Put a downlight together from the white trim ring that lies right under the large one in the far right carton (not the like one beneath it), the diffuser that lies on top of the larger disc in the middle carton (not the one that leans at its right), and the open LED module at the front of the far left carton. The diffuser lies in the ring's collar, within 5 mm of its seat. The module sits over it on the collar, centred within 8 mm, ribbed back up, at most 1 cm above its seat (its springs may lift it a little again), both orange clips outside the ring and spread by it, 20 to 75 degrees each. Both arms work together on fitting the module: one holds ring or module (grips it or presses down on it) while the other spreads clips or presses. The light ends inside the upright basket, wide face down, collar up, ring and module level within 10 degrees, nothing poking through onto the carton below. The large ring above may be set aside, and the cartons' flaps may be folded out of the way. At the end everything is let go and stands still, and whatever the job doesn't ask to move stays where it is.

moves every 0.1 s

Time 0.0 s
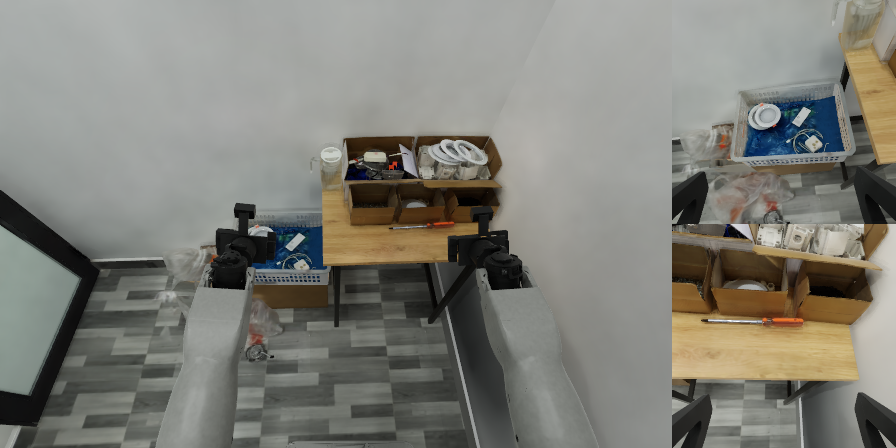C556 R586682364508562578599485501089e578652212 L448679364496560580599511496089e451652211 E500555

L504499486502504500500 E501499
R498501499 L508496471503509500500
R498501499 L506500467502509501500
L502503466502508502500
L506500468503509501500
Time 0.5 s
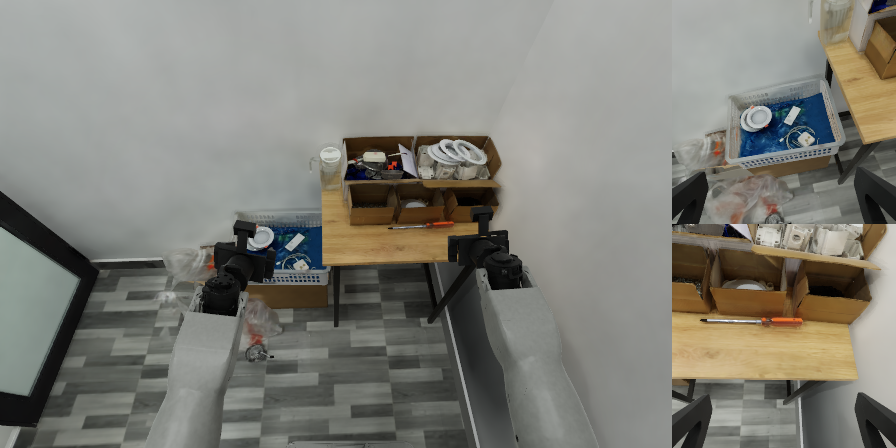C556 R586682364508562578599485501089e578652212 L451678353505556583598513485089e445650200 E500555

L507495471503509501500
L503500481501505501500
L503500485501504500500
L505497486502505500500
L505495486502505500500
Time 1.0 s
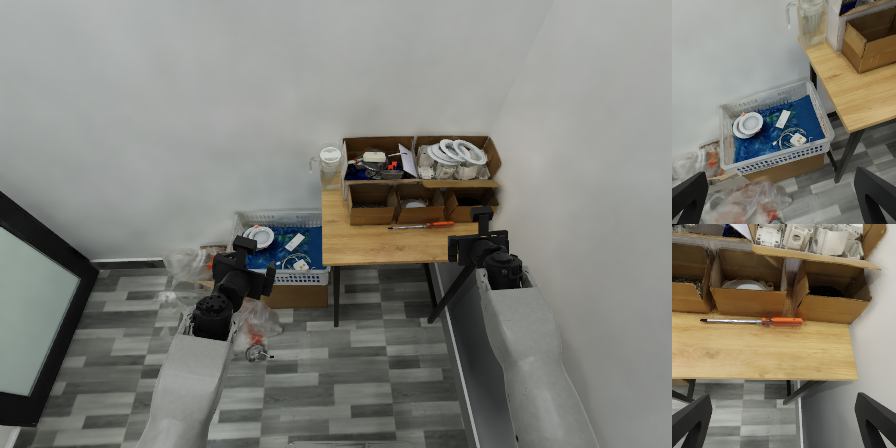C556 R586682364508562578599485501089e578652212 L453677344512554584596515476089e439648190 E500555

L502500486501504500500
L503500489501503500500
L503499491
L503498492501503500500
L503498492501503500500
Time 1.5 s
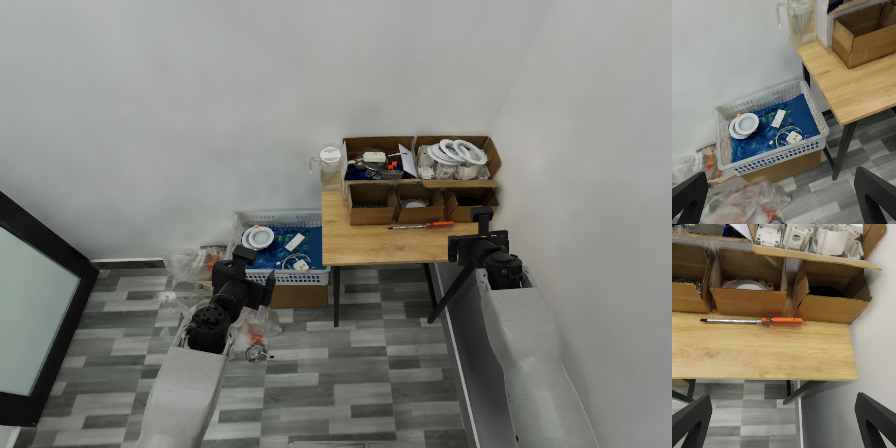C556 R586682364508562578599485501089e578652212 L453677340516553584595516472089e436646186 E500555

L502498491501503500500
L502499494
L502499497
L501499499
L501498500
L501498500
L501498499
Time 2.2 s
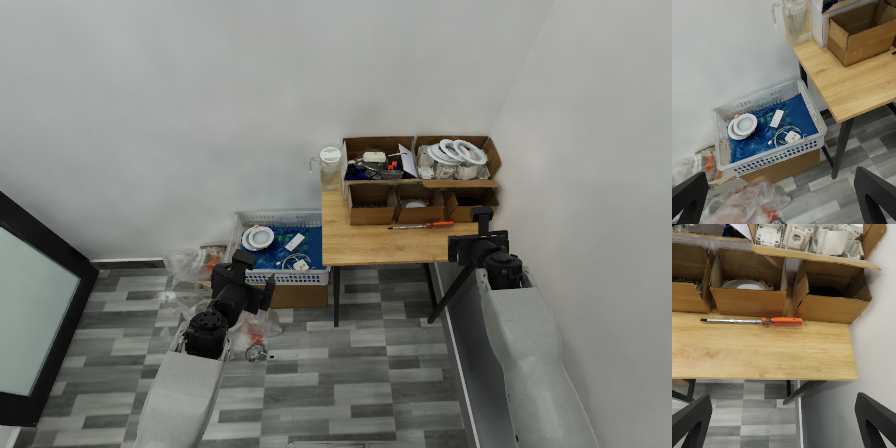C556 R586682364508562578599485501089e578652213 L454677338517552583594516471089e434645184 E500555

L501499500
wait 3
B504502497
B509504495
B513506494
B517508493
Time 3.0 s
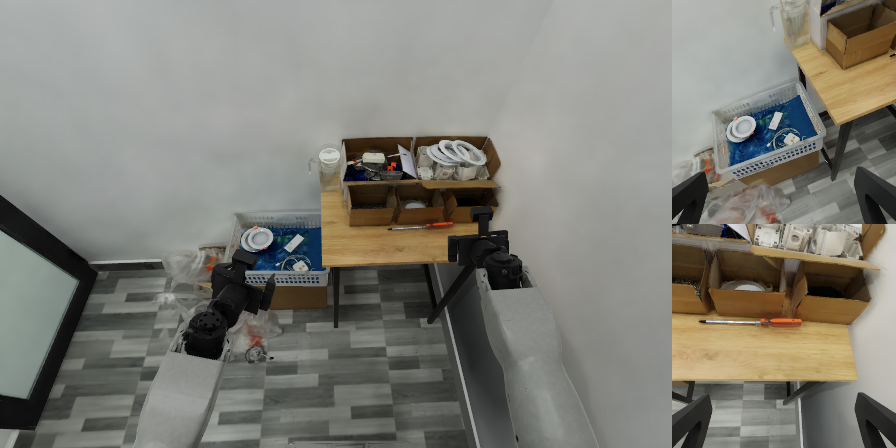C557 R589682362508562578599485501089e581651211 L456677336518552584594516470089e436645183 E500555

B518509493
B518509493
B518509493
B518509494
B518509494
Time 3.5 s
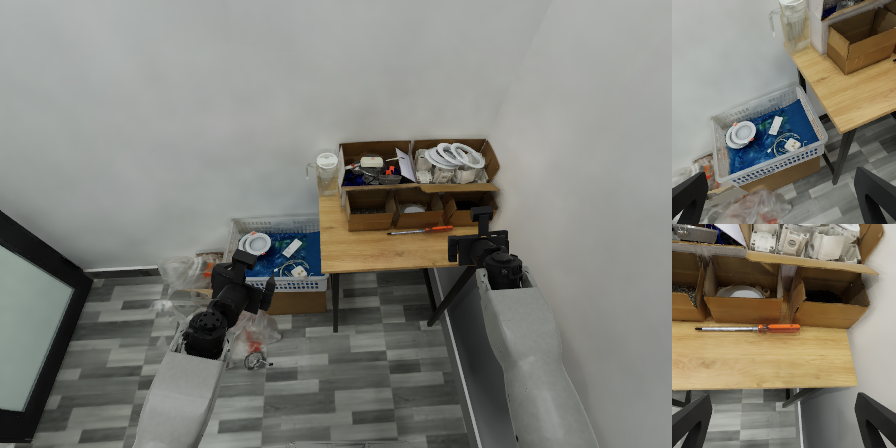C555 R589679362508562578599485502089e582649210 L457674335517552584594516471089e438642181 E500555

B518509493
B518509493
B518509493
B518508494
B518508494
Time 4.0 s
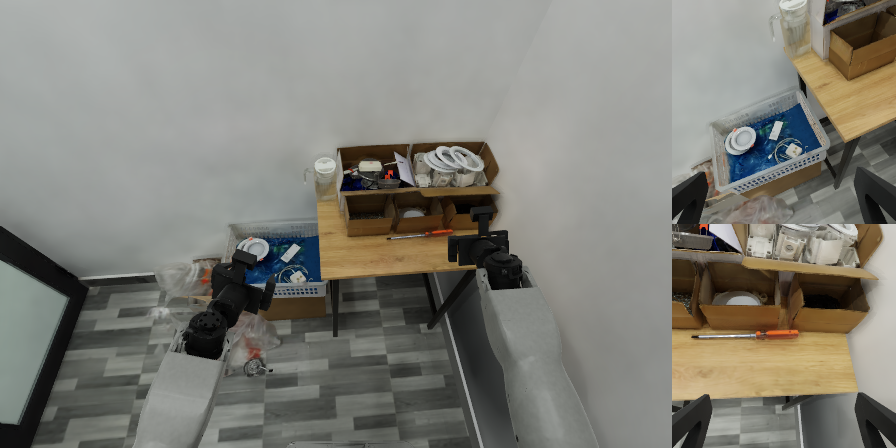C556 R581682363507562578599485502089e575651211 L449676335517552584594516471089e431645181 E500555

B518508494
B518509493
B518509493
B518509493
B518509493
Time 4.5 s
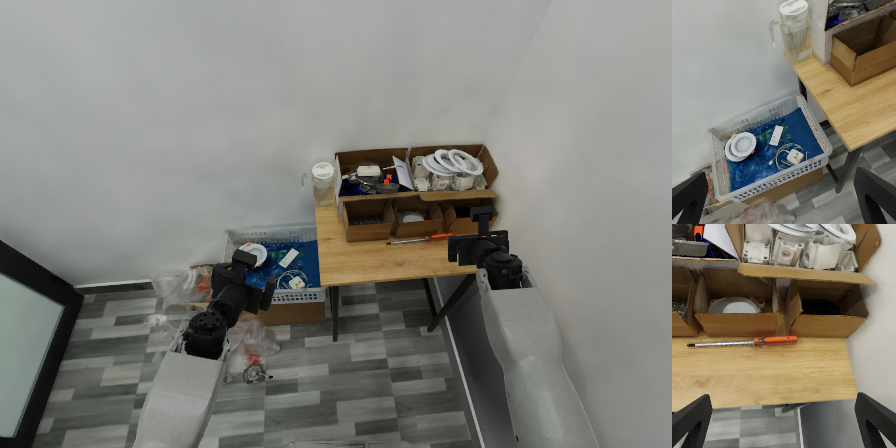C556 R585680364507562578599485502089e579649213 L453674336517552584595516471089e435643182 E500555

B518509494
B518509493
B518509493
B518509493
B518509494
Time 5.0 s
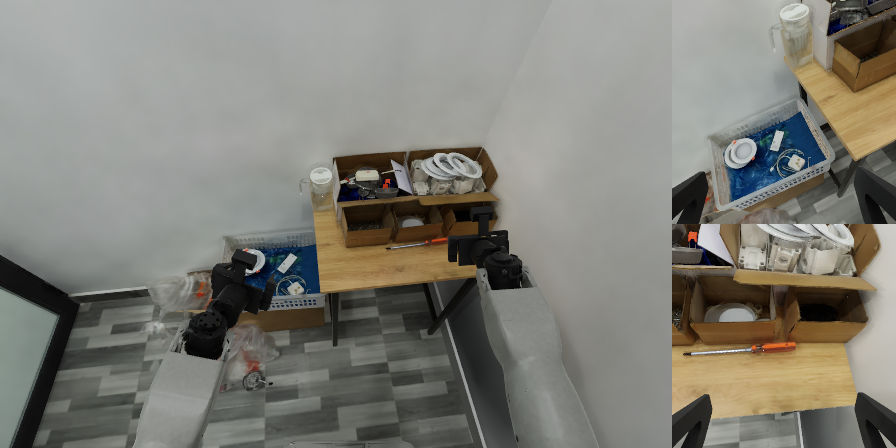C556 R583682364508562578599485501089e575651212 L450676338518552584594516470089e431645184 E500555

B518509494
B518509494
B518509493
B518509493
B518509493
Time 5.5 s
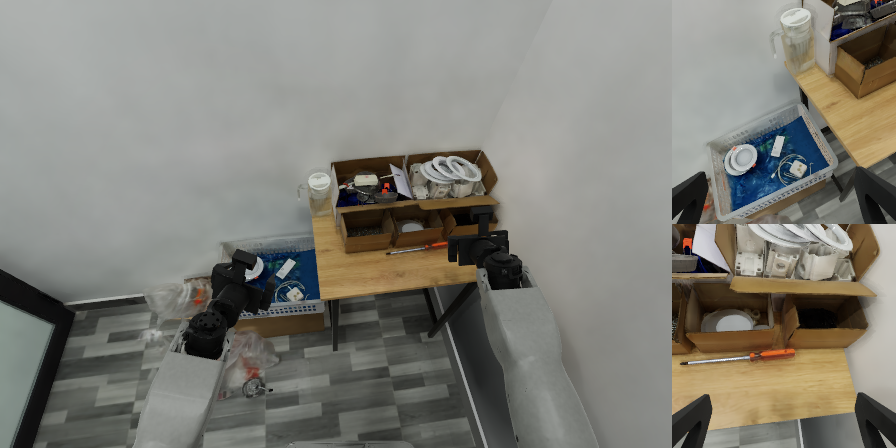C556 R586683363508562578599485501089e578652212 L453677337517552584594516471089e434646183 E500555

B518509493
B518509493
B518509494
B518509494
B518509493
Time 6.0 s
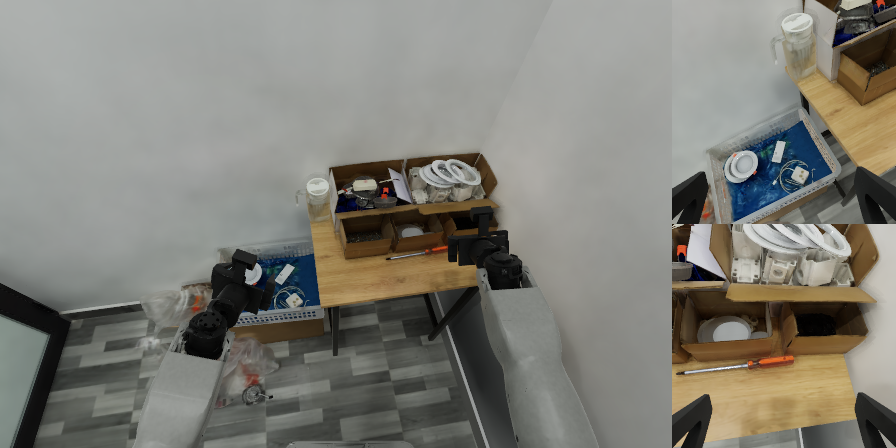C556 R587685365508562578599485501089e580655214 L455680339517552584594516471089e436648185 E500555

B518508493
B519508493
B518509493
B518509494
B518509494
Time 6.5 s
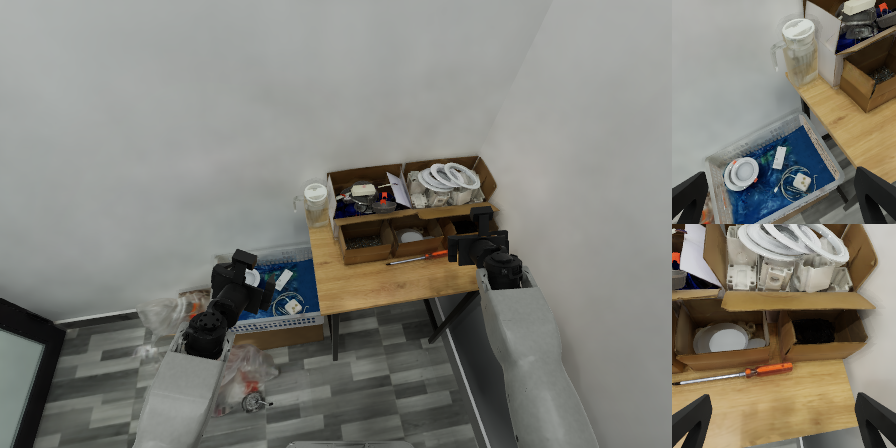C556 R585682365508562578599485501089e578651214 L452676339517552584594516471089e434645185 E500555

B518509493
B518509493
B518509493
B518509494
B518509494
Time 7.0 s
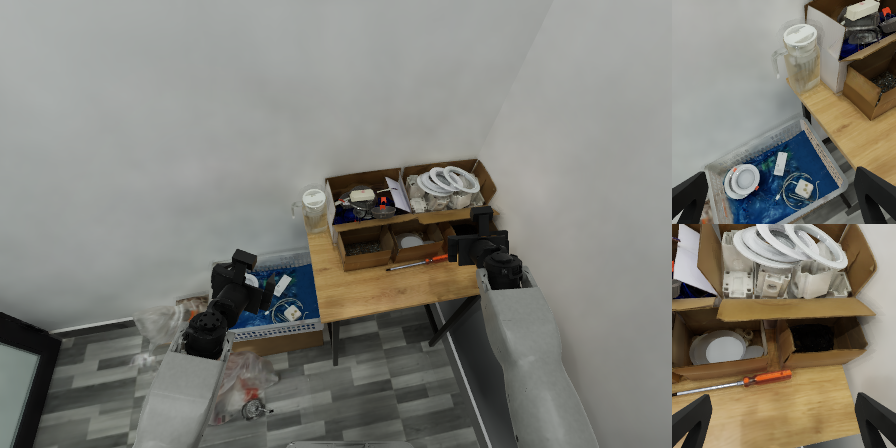C556 R585683365508562578599485502089e578652213 L453677338517552584594516471089e434646184 E500555

B518509494
B518509493
B518509493
B518509493
B518509493
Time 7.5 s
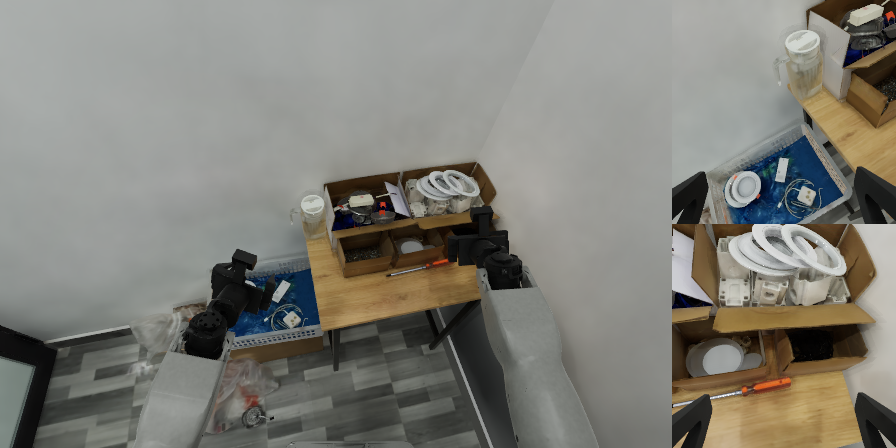C556 R583680363507562578599485502089e577649212 L451674336517552584595516471089e434643181 E500555

B518509494
B518509494
B518509493
B518509493
B518509493
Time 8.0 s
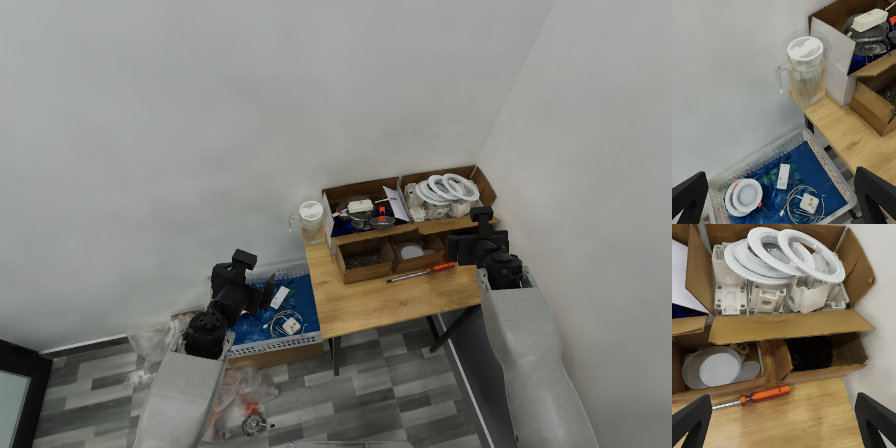C556 R586685361508562578599485501089e578655210 L453680335518552584594516470089e433649181 E500555

B518509493
B518509494
B518509494
B518509494
B518509493
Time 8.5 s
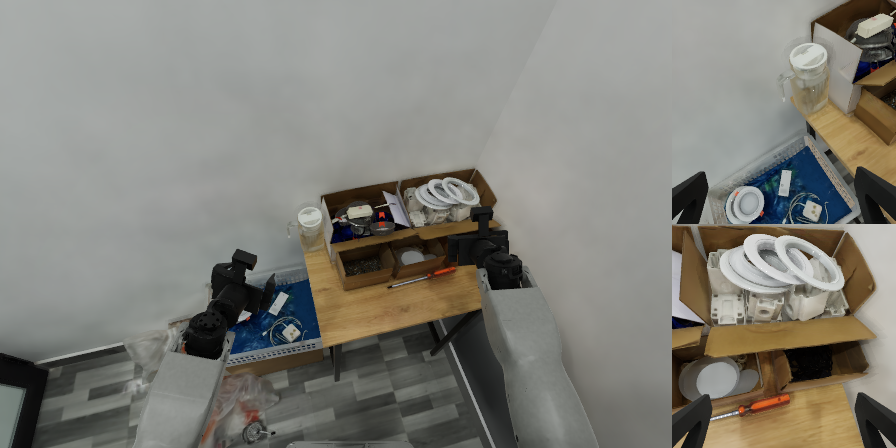C556 R584682365508562578599485501089e576651214 L451676339517552584594516470089e432645185 E500555

B518509493
B518509493
B518509493
B518509494
B518509494
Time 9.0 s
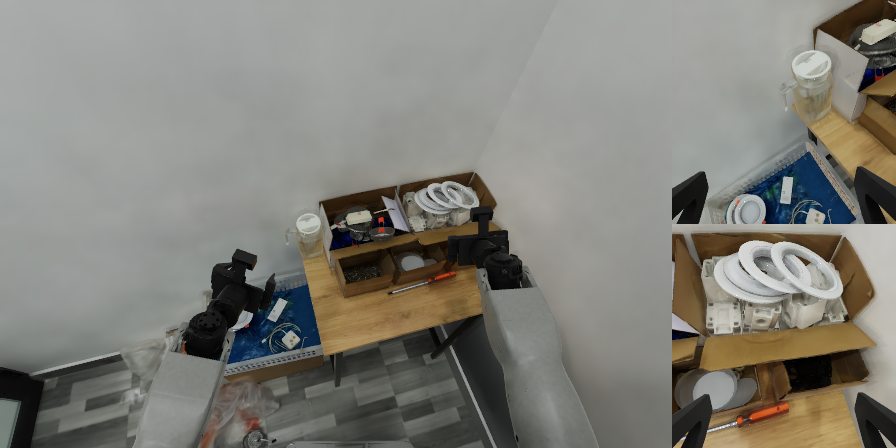C556 R587682362509562578599485500089e578651211 L454676337518552583594516470089e433645183 E500555

B518509494
B518509493
B518509493
B518509493
B518509493
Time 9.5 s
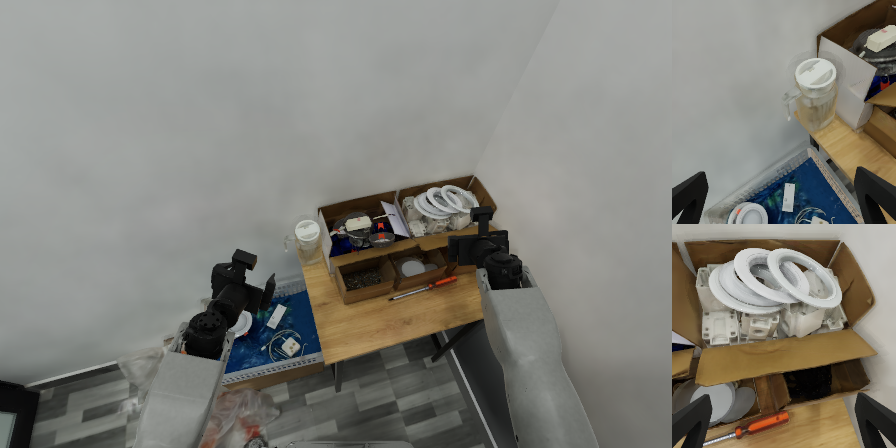C556 R585682367508562578599485501089e577651216 L453676342518552584594516470089e433645188 E500555

B518509493
B518509494
B518509494
B517509494
B517509493
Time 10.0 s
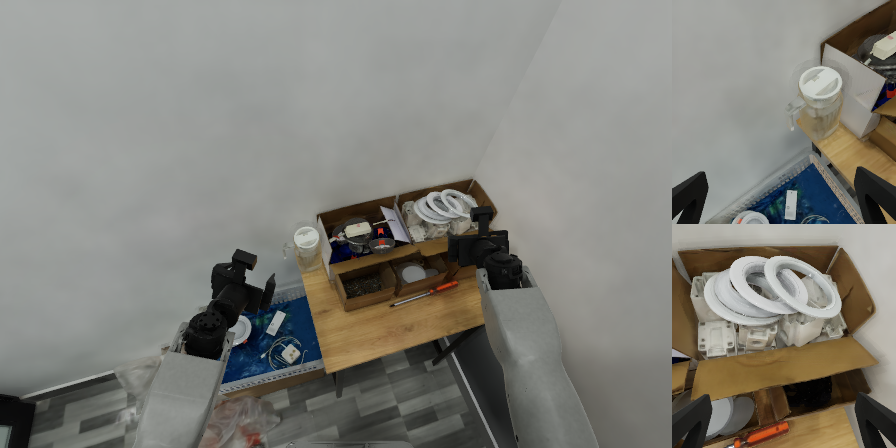C556 R584683364508562578599485502089e577653213 L451678337517552584594516471089e433646183 E500555

B517509493
B518509493
B518509493
B518509493
B518509493
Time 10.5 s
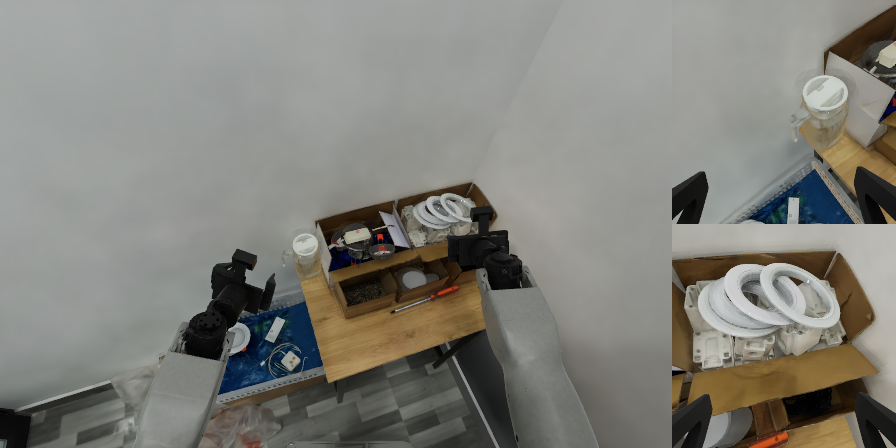C556 R583682364509562578599485500089e574651213 L450676339518552583594516470089e430645186 E500555

B518509494
B518509494
B518509494
B518509493
B518509493
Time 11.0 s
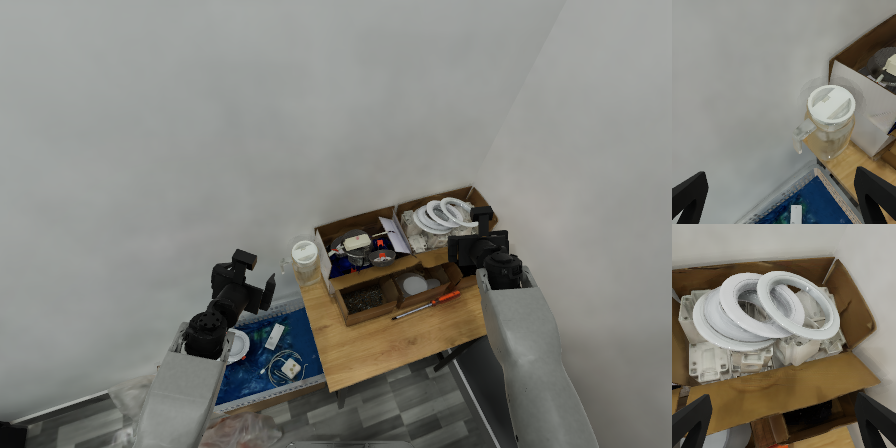C556 R584680362510562578599485499089e573649211 L451674338519552583594516469089e429643185 E500555

B518509493
B518509493
B518509494
B517509493
B517509493
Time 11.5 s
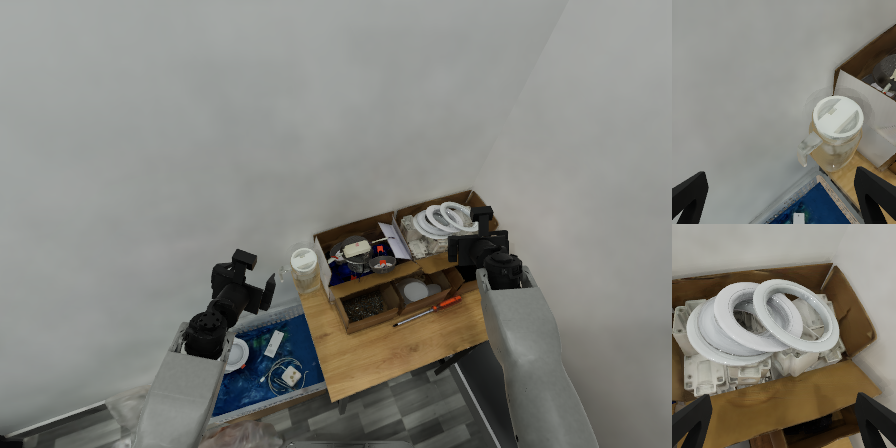C556 R586680365508562578599485502089e579650213 L453675338517552584594516471089e435644183 E500555

B513507495
B509505498
B505503499
hold
hold
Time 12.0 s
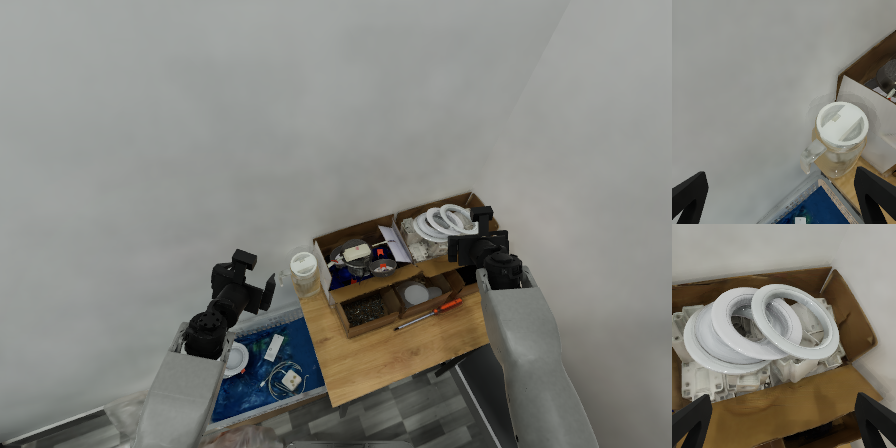C556 R586680369508562578599485502089e581649218 L454674342517552584594516471089e435643188 E500555

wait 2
R503499504504493498493 L501499495501504500500
R505497508507487495493 L502499491503507500500
R513497508507484492490 L501500488503509501500
R520498508506485491494 L501502487502509501500
R515497508505484491491 L501500488502509501500
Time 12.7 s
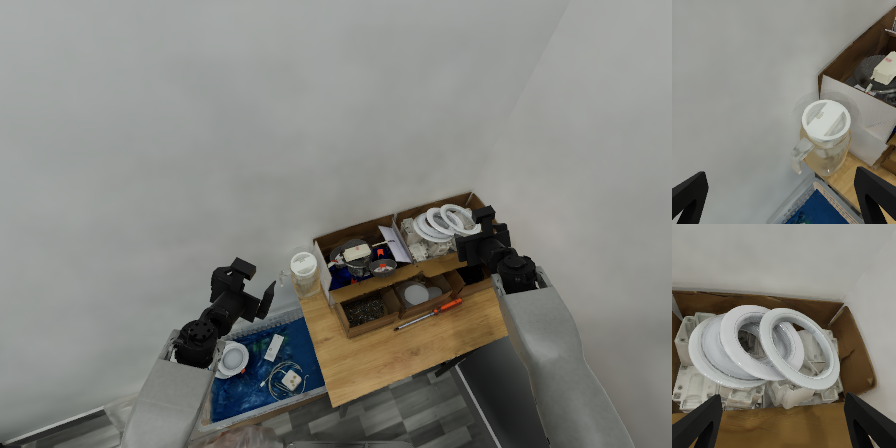C556 R588679372493553584594477523075e595646218 L456674338528548583590517459089e428640185 E500555

R510498508504484490494 L502499488503509501500
R509496509504483490491 L502499488503509502500
R512495510503483490495 L501500488503508502500
R514495509502484490492 L501500488503509501500
R513495509502484489495 L502500488502509501500
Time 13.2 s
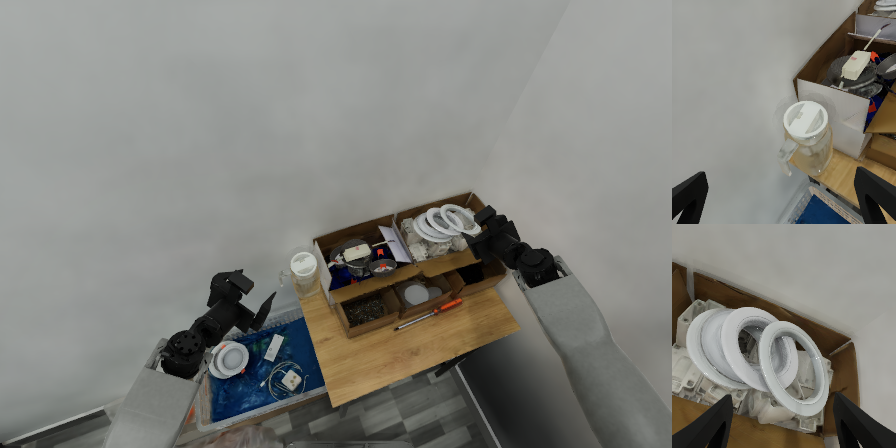C556 R590678376475551582579461548061e613640223 L457673333541544580582521447089e420636182 E500555

R510495509501484489493 L501500488502509501500
R509496508499484489495 L500500488503509501500
R510495509499485489493 L500500488503509501500
R511494510499485488495 L500502488502508501500
R511494509499485488493 L501501488502508501500
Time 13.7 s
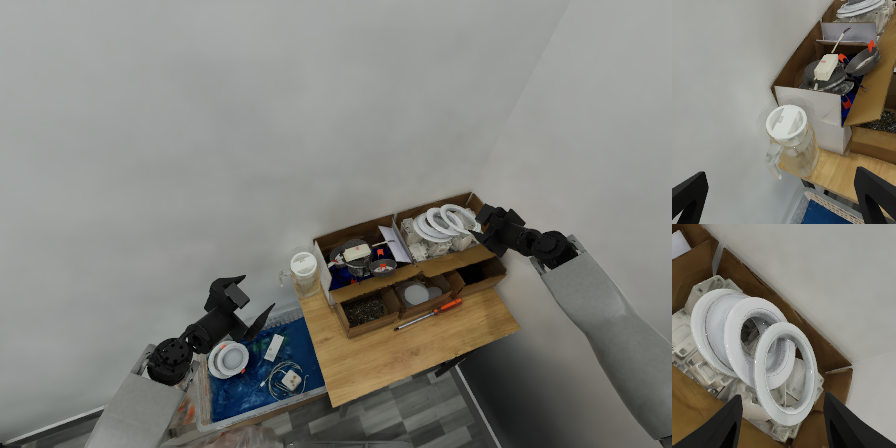C556 R592677378463559571553450569049e626631232 L459672327552540575572526436089e413632181 E500555

R511494509498485488500 L501501488503509501500
R511494509497486488494 L500502488503509501500
R510494510497486488500 L500502489502508502500
R509494510497486488495 L501501488502508502500
R509495510497486488500 L501500488503509501500
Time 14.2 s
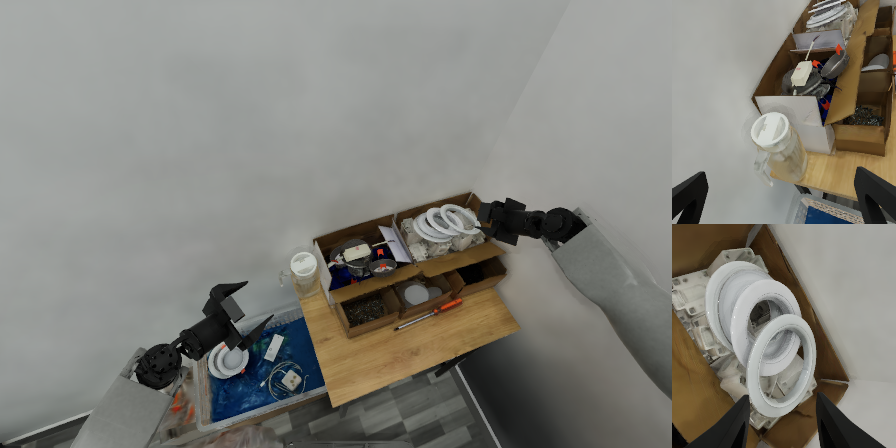C556 R594677381459572556522448583040e633623244 L460671322563537568561531427089e407628180 E500555

R510495509496487488500 L501501488503509501500
R509496509495487488500 L500502488502509501500
R508496510495487488500 L501501488502509501500
R508496510495487487500 L501501488502509502500
R507497509494488487500 L502502488503509501500
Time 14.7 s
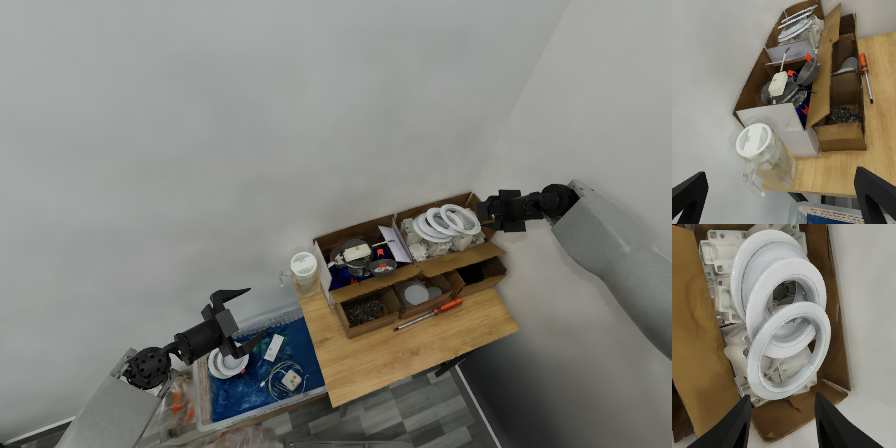C556 R597678383465586538490456589040e634617256 L461670317573534559549536420089e401625181 E500555

R507497509494488488500 L502502488503509501500
R506498509494488488500 L501502488502508501500
R505499508493489488500 L501501488502509501500
R500500507492489489500 L501501488503509502500
R498501507492488489500 L501501489503509502500
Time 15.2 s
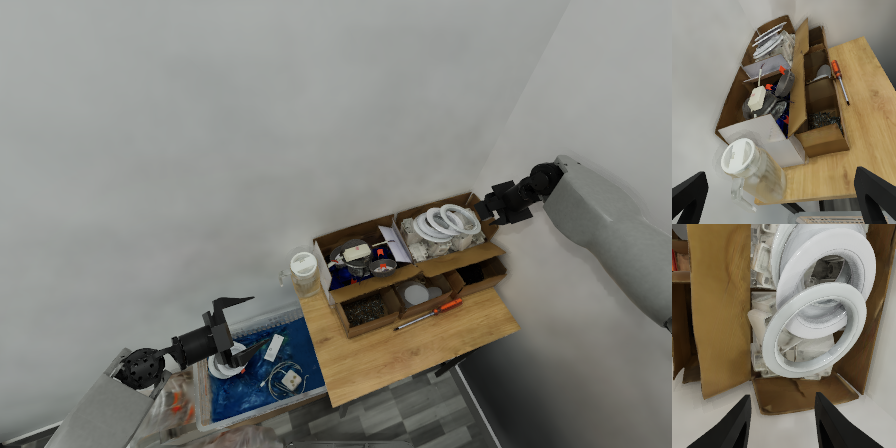C556 R601680384480596518463475590040e631612268 L462670311581532549535540416089e396622182 E500555

R499501508492489488500 L501500489503509501500
R500500508492490488500 L501502488502509501500
R499500507492490488500 L501501489502509501500
R499500507491490488500 L501500489503509502500
R498505506495494493500 L500500493503506501500
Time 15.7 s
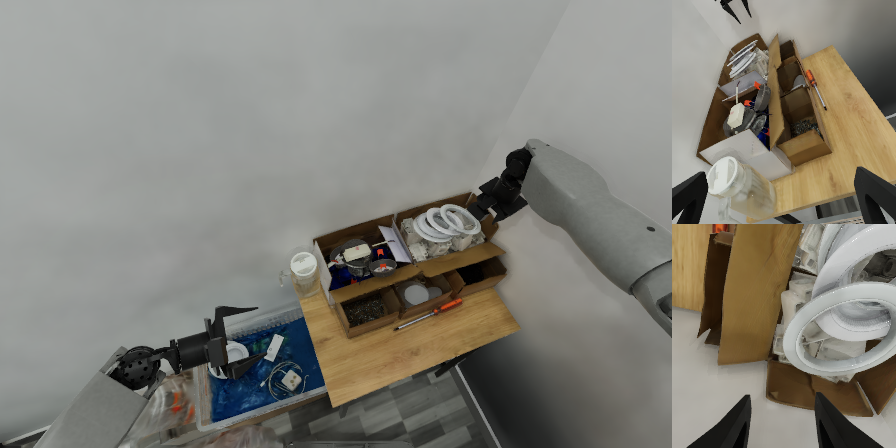C556 R603682385500600501445499583040e624609279 L463670305587531538521545413089e393619184 E500555

R496506506 L500500496502504501500
R498509501 L501501497501503501500
R502511498 L501501497
R502510498 L500500498501502501500
R501510498 L500501497501503501500
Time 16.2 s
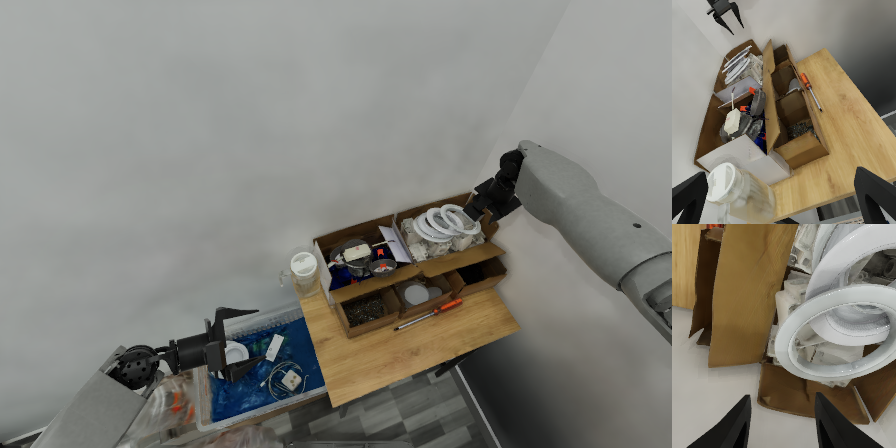C556 R603685386500600501444500583040e621609281 L464670304589531534518547413089e392618185 E500555

R500509499499499500500 L500501497501503501500
R499507499
R497504500
R497501501
hold
